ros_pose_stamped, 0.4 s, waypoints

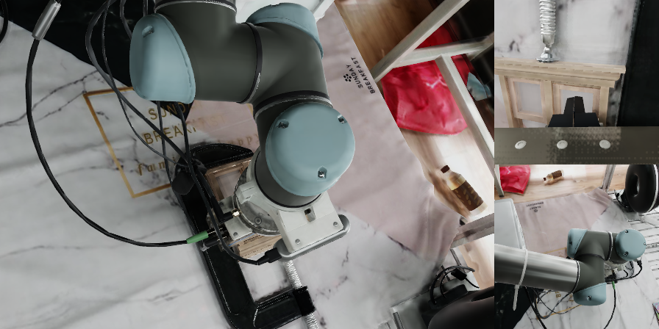R 679 25 26, -1 28 -96, 3 -96 -28, 0. Camera 792 -366 765, -23 48 -84, 39 84 38
pose: {position: {x: 0.6787, y: 0.0247, z: 0.0262}, orientation: {x: -0.990, y: -0.016, z: 0.002, w: 0.140}}
gripper: {position: 0.0000}

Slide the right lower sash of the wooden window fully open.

pose: {position: {x: 0.6821, y: 0.0245, z: 0.0418}, orientation: {x: -0.990, y: -0.016, z: 0.004, w: 0.140}}
